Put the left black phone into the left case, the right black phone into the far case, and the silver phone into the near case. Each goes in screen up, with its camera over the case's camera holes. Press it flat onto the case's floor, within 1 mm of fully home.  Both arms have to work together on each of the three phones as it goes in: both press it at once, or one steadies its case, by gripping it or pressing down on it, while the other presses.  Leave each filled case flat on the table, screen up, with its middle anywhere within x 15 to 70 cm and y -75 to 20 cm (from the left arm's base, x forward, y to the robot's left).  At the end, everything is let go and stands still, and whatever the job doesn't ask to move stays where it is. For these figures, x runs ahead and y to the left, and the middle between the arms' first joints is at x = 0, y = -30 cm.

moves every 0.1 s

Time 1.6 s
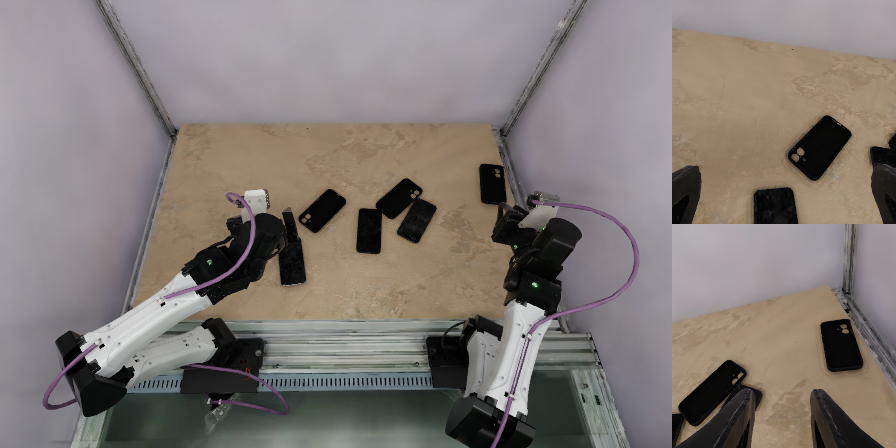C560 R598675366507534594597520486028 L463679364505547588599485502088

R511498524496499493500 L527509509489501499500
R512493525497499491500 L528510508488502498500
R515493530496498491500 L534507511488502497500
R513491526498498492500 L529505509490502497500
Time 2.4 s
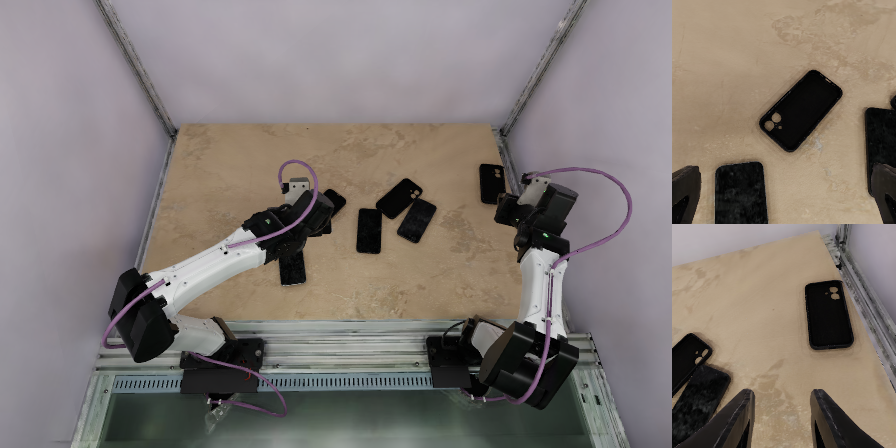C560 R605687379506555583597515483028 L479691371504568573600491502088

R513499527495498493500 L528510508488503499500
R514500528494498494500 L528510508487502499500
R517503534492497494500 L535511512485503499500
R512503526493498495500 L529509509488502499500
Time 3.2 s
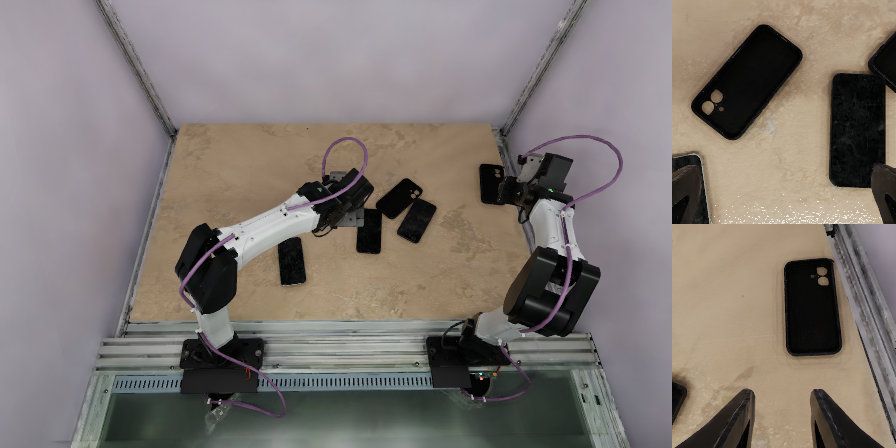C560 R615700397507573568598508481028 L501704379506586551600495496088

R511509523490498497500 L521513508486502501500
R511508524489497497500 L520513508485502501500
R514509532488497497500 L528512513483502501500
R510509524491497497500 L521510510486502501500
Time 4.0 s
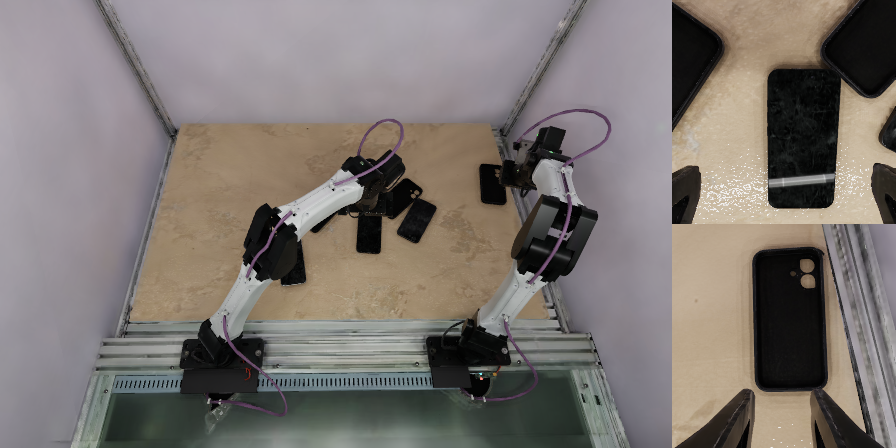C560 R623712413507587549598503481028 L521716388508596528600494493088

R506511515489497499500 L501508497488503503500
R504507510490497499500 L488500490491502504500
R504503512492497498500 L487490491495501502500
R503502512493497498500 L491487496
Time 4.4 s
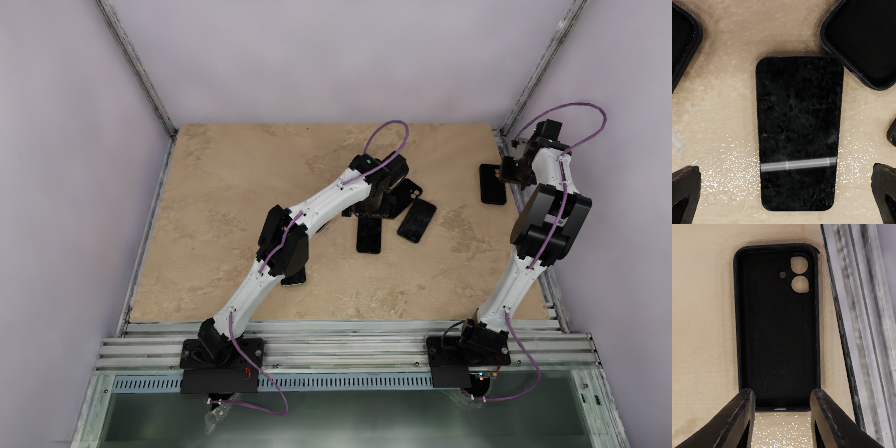C560 R626717417506591541598502481028 L522721387505598519600497491088

R501502508493497498500 L492486499
R500500507494497499500 L493486499
R500498506495497499500 L494486500
R500497506496497499500 L497486501
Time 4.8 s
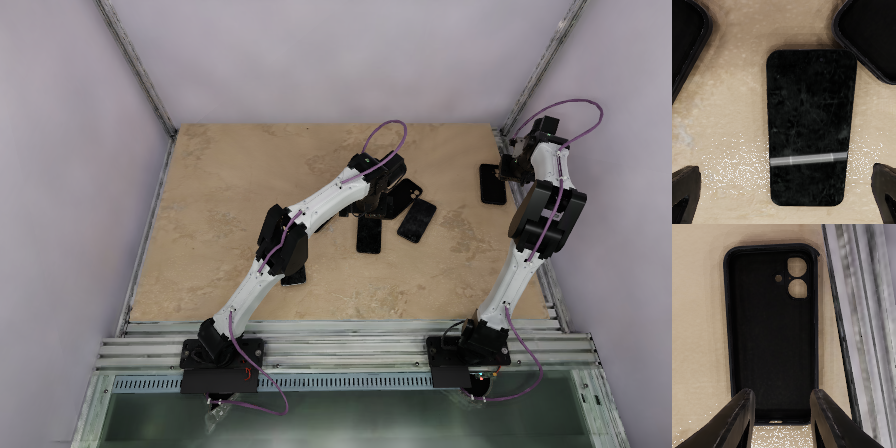C560 R627720420505593535598501482028 L520721386502599517600499491088

R500497506496497498500 L500486502
R499497506496497498500 L502486502502500498500
R498496504497497498500 L502488501502500498500
R497494502498497499500 L502492501
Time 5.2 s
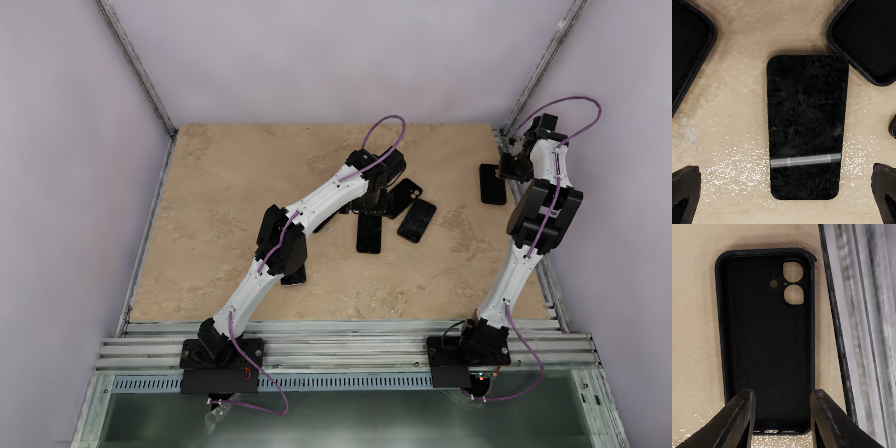C560 R628721422506594533598500482028 L520718387504598518600497491088

R496493500499497499500
R497491501500497499500 L500504499
R498491503501497498500 L500505500
R498491503501497498500 L500505500
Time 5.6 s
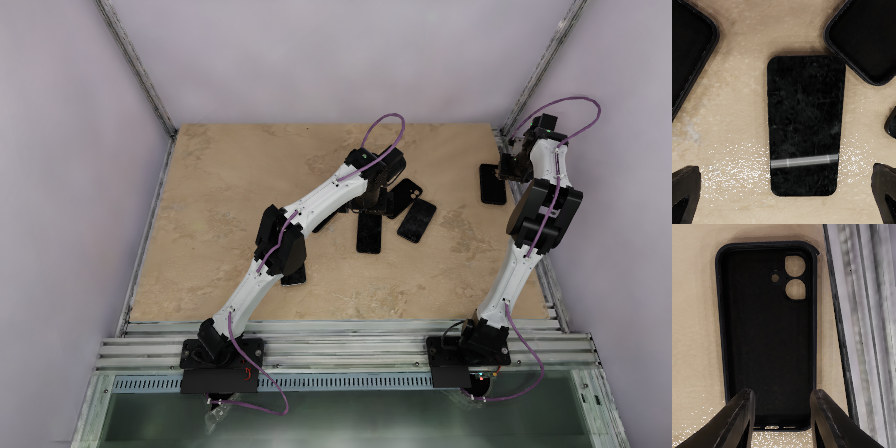C560 R628721421505595531598500483028 L520716387505598519600497491088

R498491503 L500505500
R498493502 L500505500
R498496501 L501505500
R500497500 L501505499
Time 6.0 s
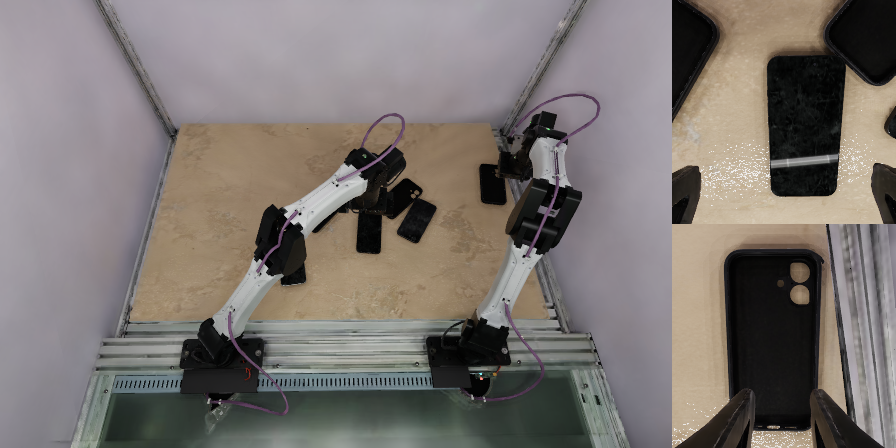C560 R627720422506595532599499485028 L520716387505598519600497491088

R501498500 L501505499
R501497500 L500505500
R501497500 L500505500
R501497500 L500504500
R501498500 L501504500
R501498500 L500504500
R500498500 L500504500
R500498500 L500504500
R501498500 L500504500
R487503502 L493505503499504501500
R473509504 L485506507499507501500
R465512505 L481506510499509501500
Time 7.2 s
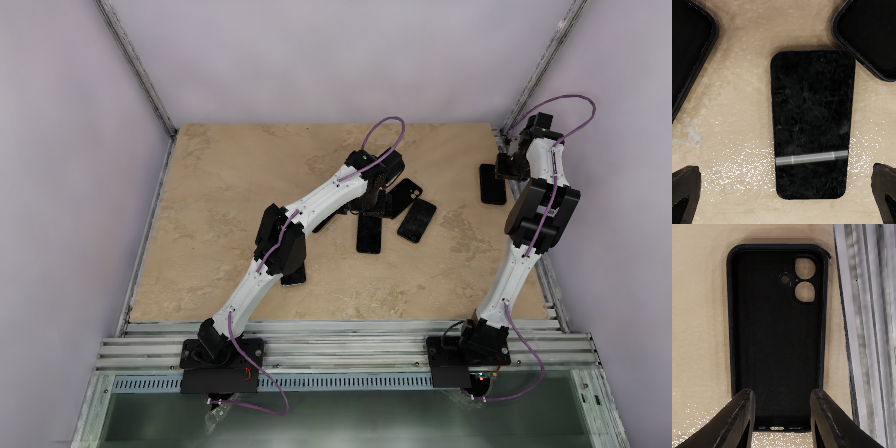C560 R624722422506595530599498486028 L518721387502599515599499489088

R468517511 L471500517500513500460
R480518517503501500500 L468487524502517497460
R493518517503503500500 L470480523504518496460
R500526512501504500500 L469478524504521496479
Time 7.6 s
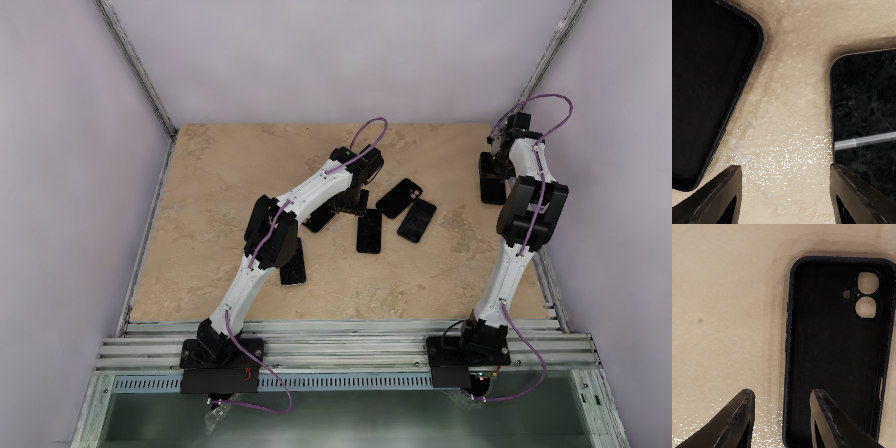C560 R616724426505594533599498489028 L508725391501599511598502480045

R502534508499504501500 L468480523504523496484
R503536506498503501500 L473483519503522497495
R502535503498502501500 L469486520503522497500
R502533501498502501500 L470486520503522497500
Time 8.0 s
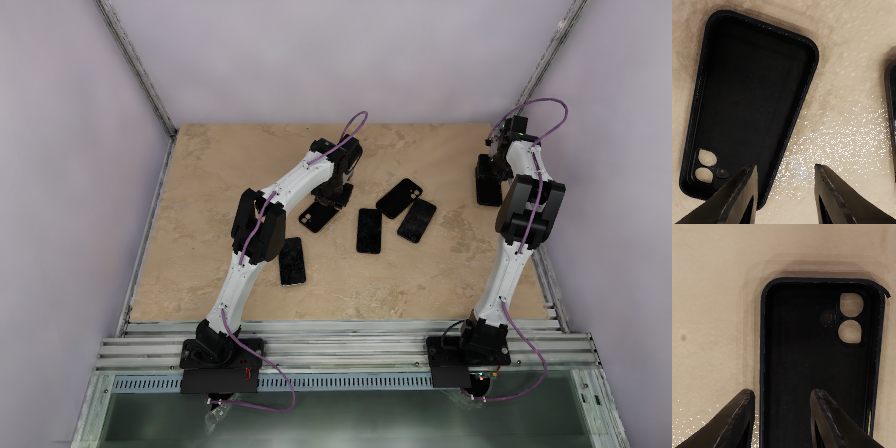C560 R617729428506594534599498487028 L496726398503600509592501462029

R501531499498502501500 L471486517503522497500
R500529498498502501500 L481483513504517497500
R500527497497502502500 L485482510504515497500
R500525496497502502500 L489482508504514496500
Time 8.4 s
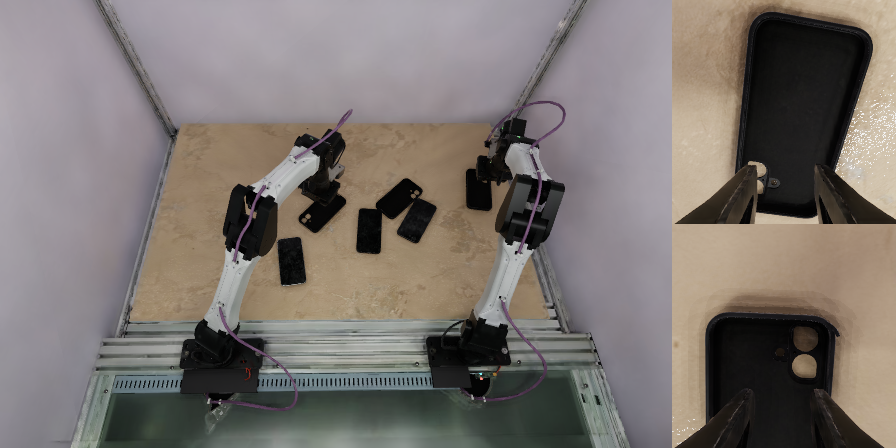C560 R617731429506593535599498487028 L489727402504600507586500449029

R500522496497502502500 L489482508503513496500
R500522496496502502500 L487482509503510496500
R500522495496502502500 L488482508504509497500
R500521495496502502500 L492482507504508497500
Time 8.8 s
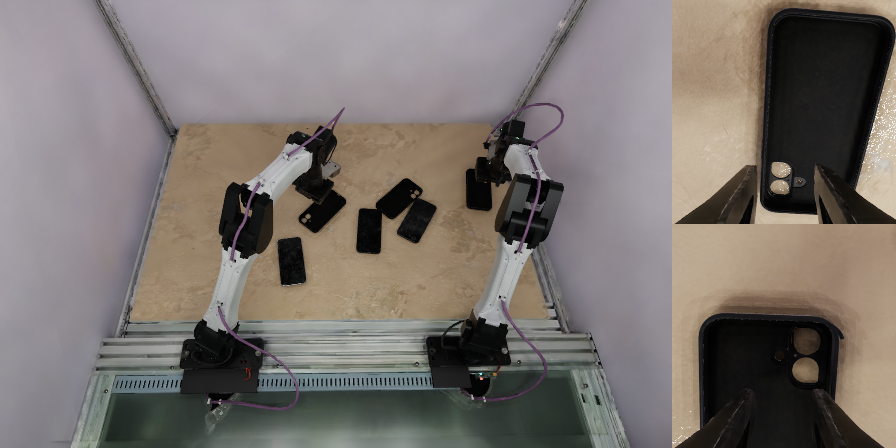C560 R617734428506594534599499486028 L484727404505600506582500442029

R499514496497502501500 L494482505503508497500
R500505498 L494483505503507497500
L492483506503506497500
L494483505503505497500
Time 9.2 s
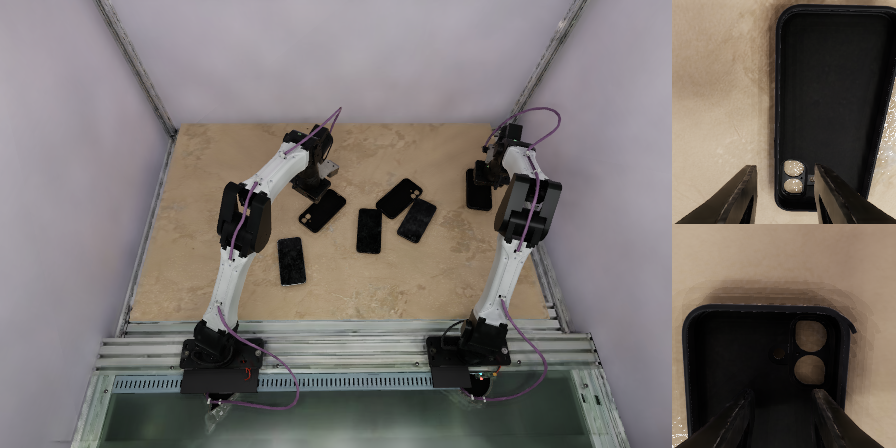C560 R617736428506595532599499485028 L482727405505600506579500438029

L497483504503504497500
L500483502503503497500
L501483502503502497500
L501483502503502497500
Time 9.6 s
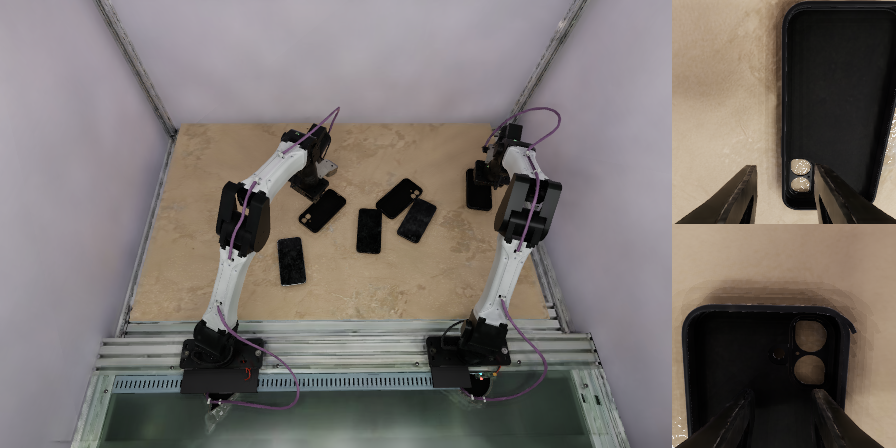C560 R617736428506595532599499485028 L482727405505600506577500437029

L501483502503501497500
L501483502503501497500
L501484502503501497500
L500488501502500498500
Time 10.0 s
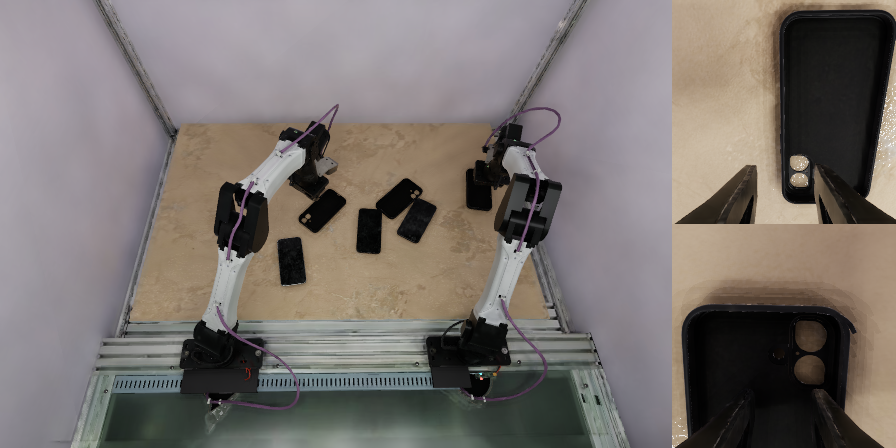C560 R617736428506595532599499485028 L482725405507599507577499436029

L500494501
hold
L500504499
L500504499
L500504500
L500504499
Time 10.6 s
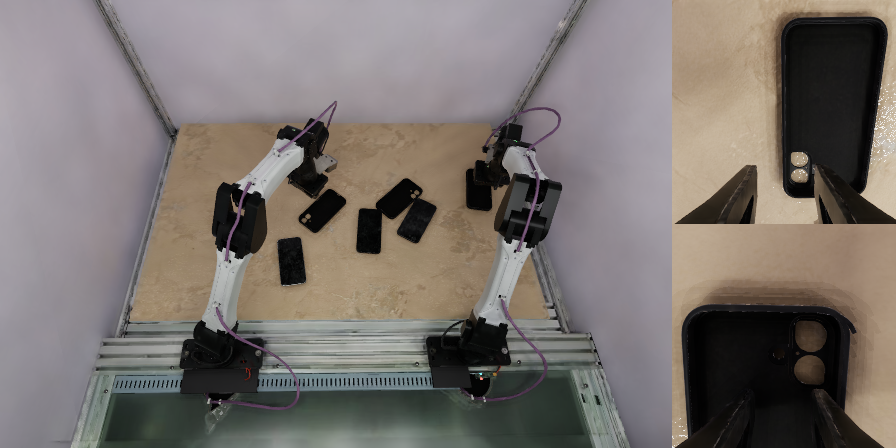C560 R617736428506595532599499485028 L482722406509599509577499436029

L500504500
L500504500
L500504499
L500505500
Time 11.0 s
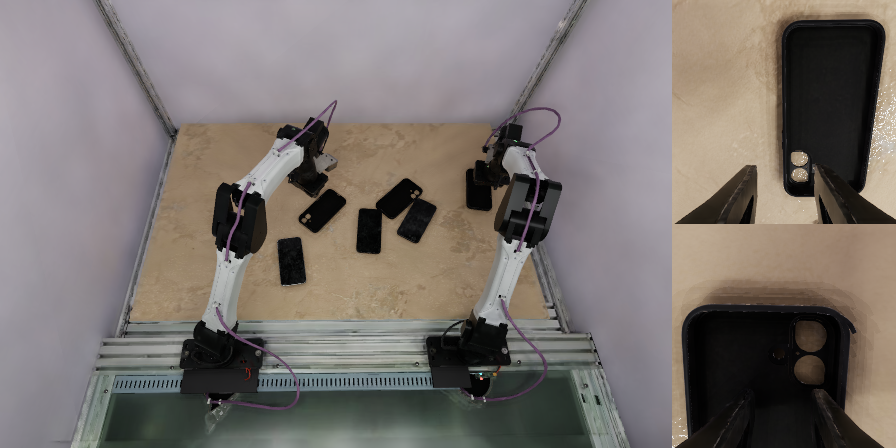C560 R617736428506595532599499485028 L482721406509599509577499436029

L499506499
L500506499
R500486500 L501519501505500495500
R500471500 L503532504511501490500
R500466500 L503540504514501488500
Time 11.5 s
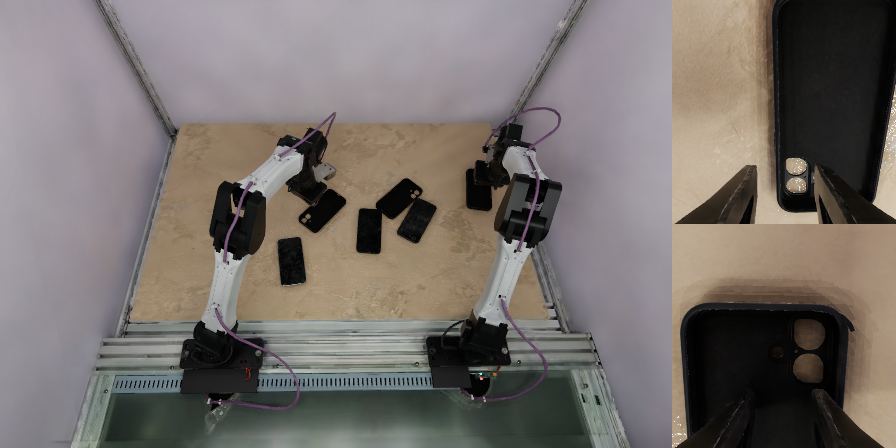C560 R617736427506595531599499485028 L481729403509599507577497436029

R500460501 L508526515519501486500
R503457496498499502500 L514505528522501486500
R505458490495500503500 L515496530520501488500
R506460485493500503500 L513500525515501492500
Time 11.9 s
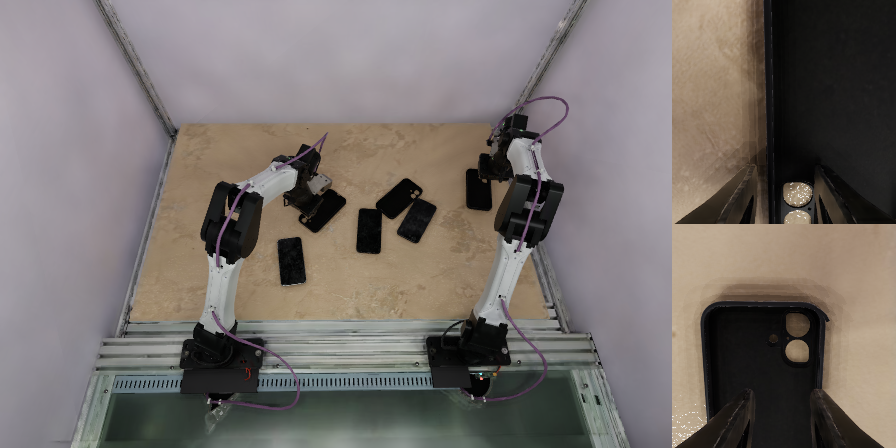C560 R618727427507596529599497484028 L480739401516598512577496436029

R504473485493499503500 L513500524513501493500
R503486480491499504500 L513499524513501494500
R502494481490499504500 L512499524513501494500
R502495483491498504500 L512499524513501494500
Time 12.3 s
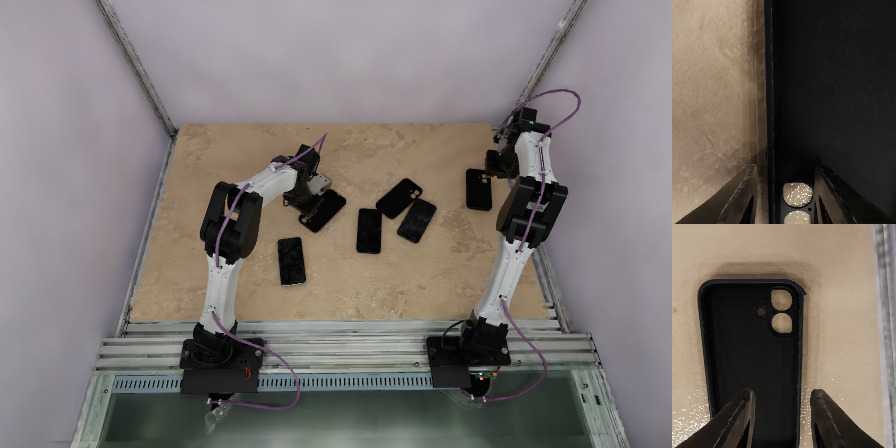C560 R620722423507597522599497483028 L480739401516598513577495437029

R503494486492499503500 L512499524513501494500
R503493486493499503500 L513499524513501494500
R503492488494499503500 L513499524513501494500
R503492488494499503500 L513499524513501494500
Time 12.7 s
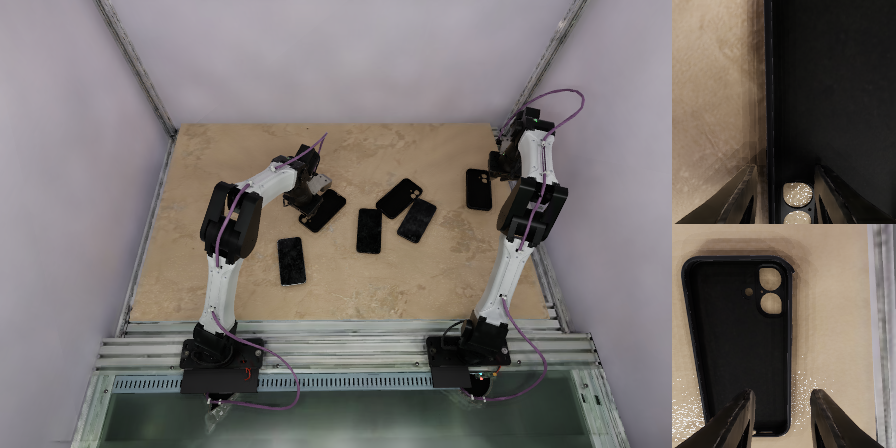C560 R621722420506598516598497483028 L480739401516598512577495437029

R502493489494498503500 L512499524513501494500
R501494491496498503500 L512499524513501494500
R499495493497498503500 L512499524513501494500
R498495495498498503500 L513499524513501494500
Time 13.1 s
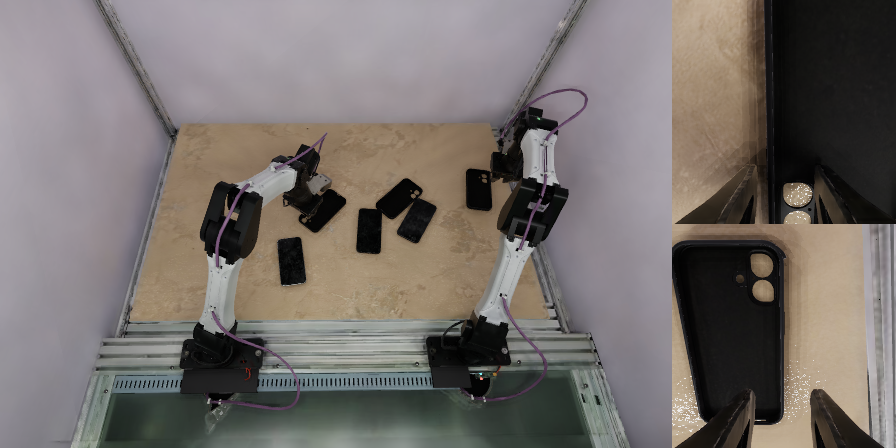C560 R622721418506599513599497483028 L480739401516598512577495437029

R498495497499499503500 L513499524513501494500
R498495498499499503500 L513499524513501494500
R499494499 L512499524513501494500
R498495500 L513499524513501494500
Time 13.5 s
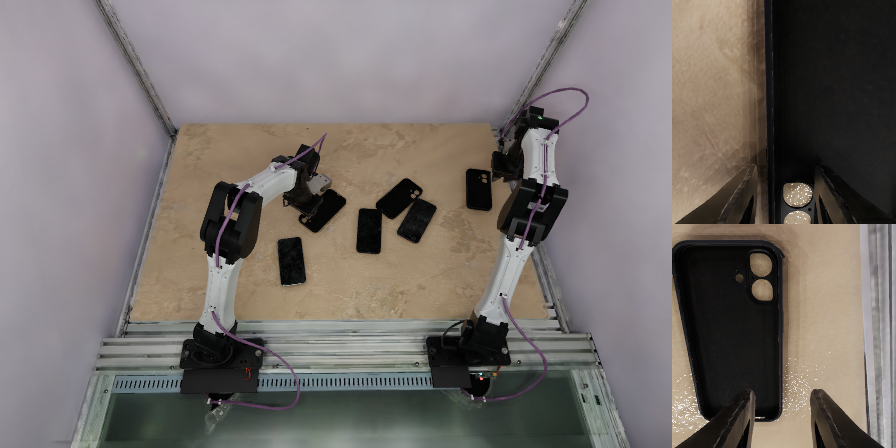C560 R623721418506599513599497483028 L480739401517598512577495437029

R498497499 L512499524513501494500
R497500499 L512499524513501494500
R497501500 L513499524513502494500
R498501501 L513499524513501494500
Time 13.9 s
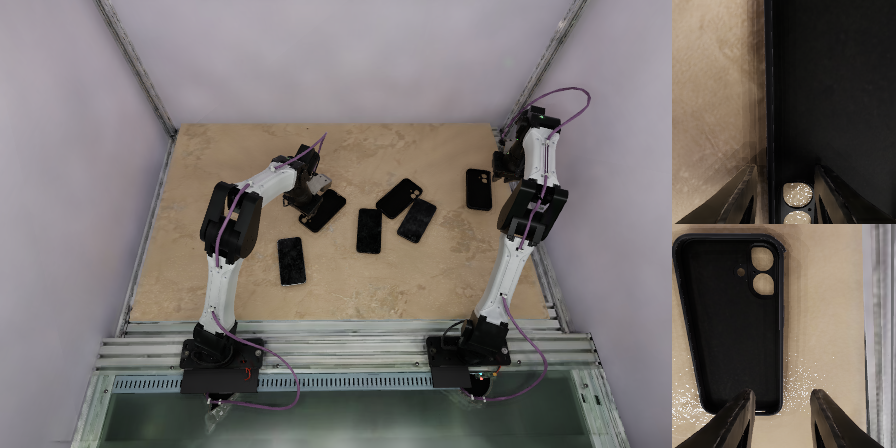C560 R622720418504599511599498484028 L480739401517598512577495437029

R499500502 L513499524513501494500
R500499502 L512499524513501494500
R500499502 L512499524513501494500
L513499524513501494500
L513499524513501494500
R500500500 L500500500500500500500
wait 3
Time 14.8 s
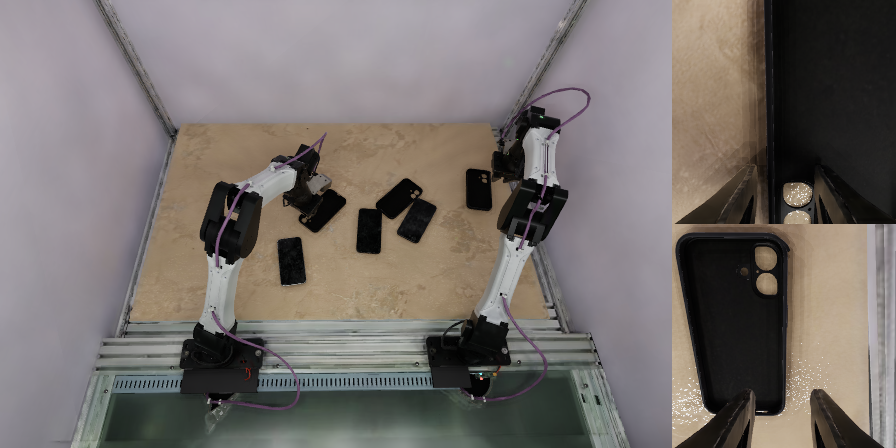C560 R622720418503599511599499484028 L480739401517598512577495437029

R501515503 L500500501500500500472
R501529507 L501500501500500500472
R501529507 L499501502501500501483
R501532507 L501503500
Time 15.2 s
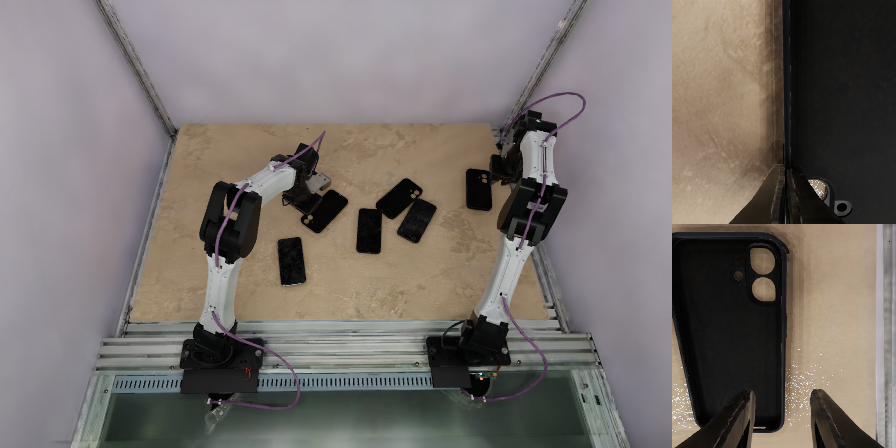C560 R622725419503599511599499484028 L480738401517598512577494437000

R501535507 L501502500
R500535505 L501492500
R500534504 L500482500
R500524504 L500474500
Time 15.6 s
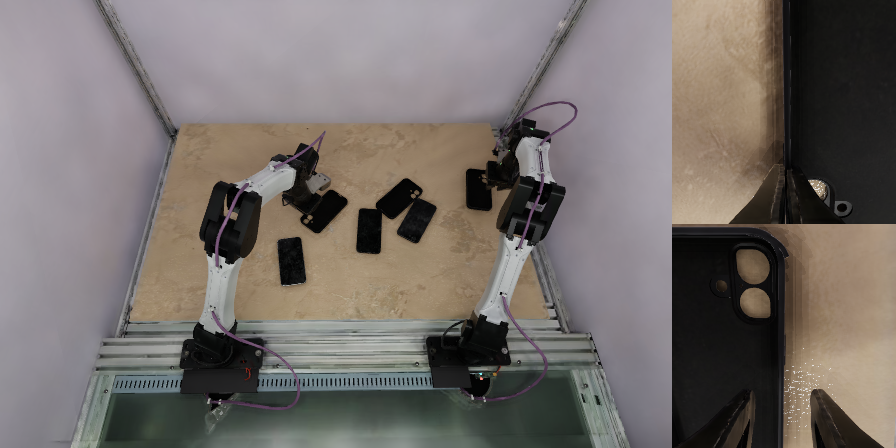C560 R623733419503599511599499484028 L479738401517598512577494437000

R499516503 L500466500
R499509503 L504466495502505499500
R498508501 L507469488502509499500
R498507499 L512473478502516499500
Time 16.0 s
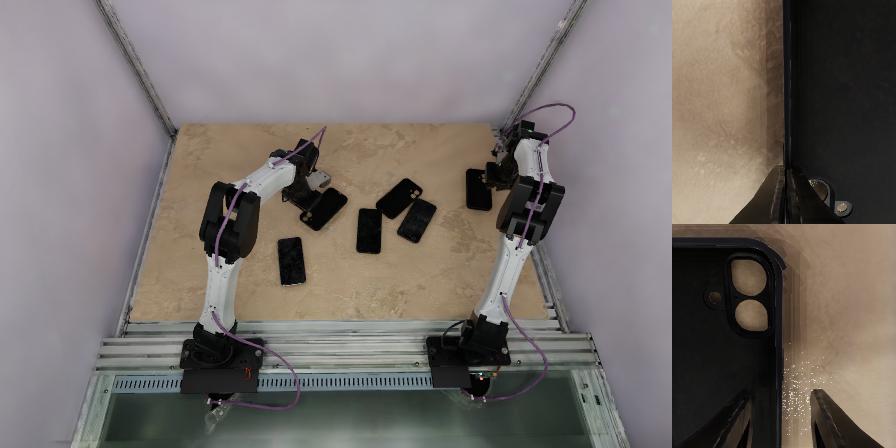C560 R623735420504599513599498484028 L479735401516598511577495436000

R498508498 L518473470502522499500
R498507498 L521477464502527499500
R499505499 L521483460501529499500
R500503500 L520487460501529498500
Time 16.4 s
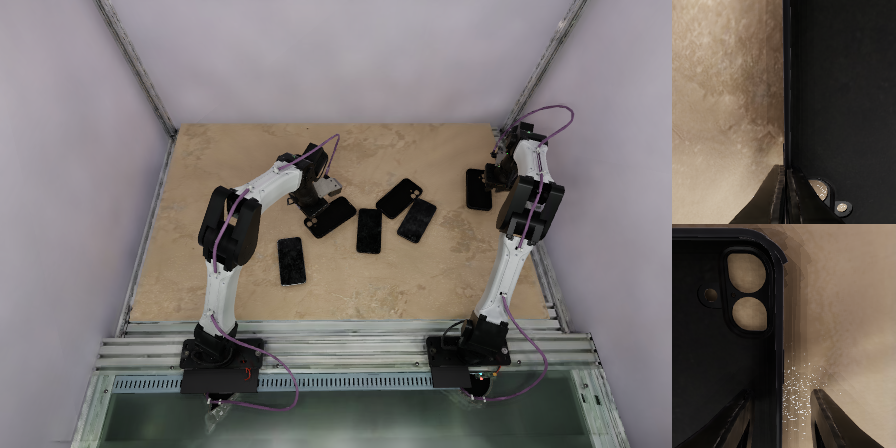C560 R623736420503599512599499484028 L485731394517598509562497422000

L520488460501529498500
L521487462501529497500
L523486463502530496500
L523486464502530496500
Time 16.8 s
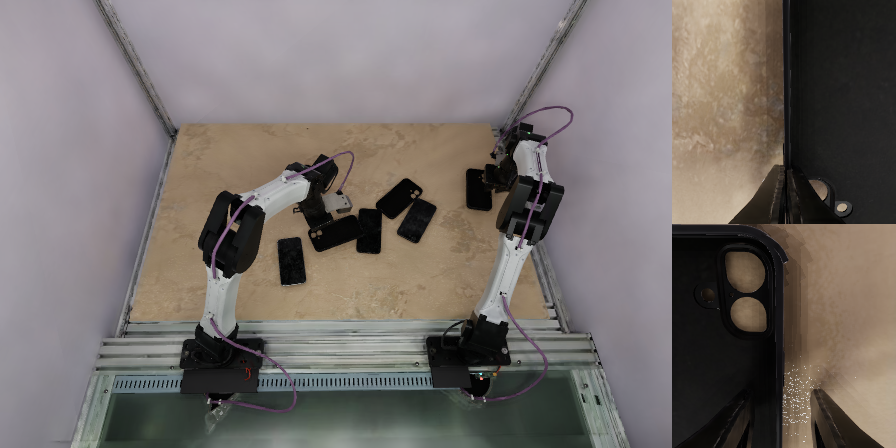C560 R623737420503599511599499484028 L491732383517599503537497407000

L522487463502530496500
L523487464502530495500
L522487463502529495500
L522487463502529495500
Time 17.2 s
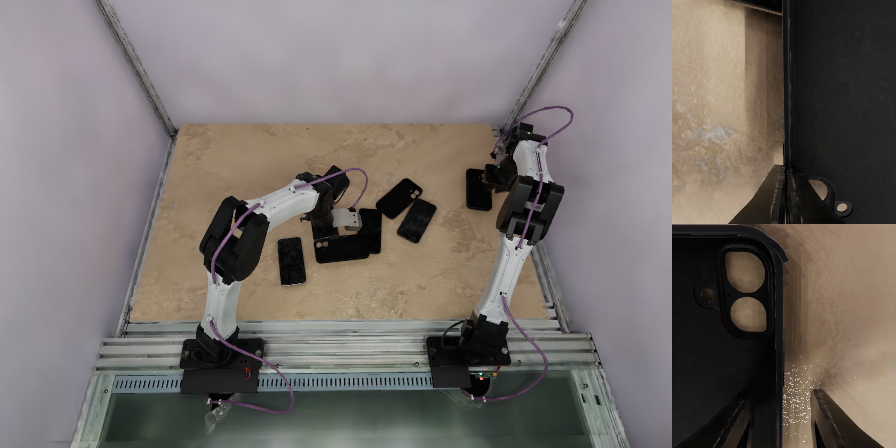C560 R623737420503599511599499484028 L496732373517599499511497401000

L522487464501529495500
L523488464501529494500
L521490464501528495500
L514490471500522495500
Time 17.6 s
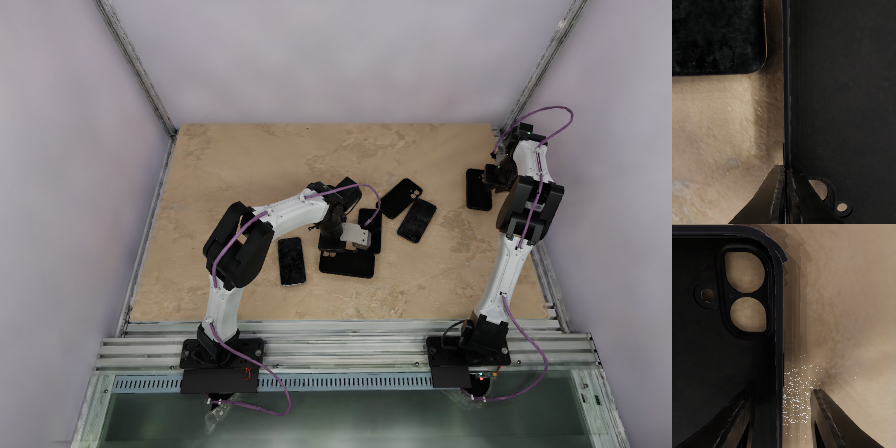C560 R623737420503599511599499484028 L503733365516599495486497401000

L509495480500515495500
L505500490500508495500
L503500492500504495500
L503502494500503495500
